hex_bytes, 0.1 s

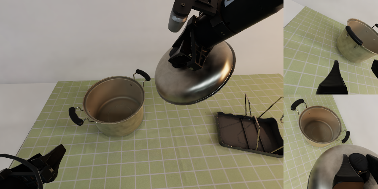R 76 177 287, -47 76 45, 32 -33 89, 36. L -238 324 99, 7 51 85, 91 -38 15, 64. Camera 489, -3 75 66, 100 4 0

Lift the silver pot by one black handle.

78F8197B97C57A57F0FFF81A81781C7E77D179E738
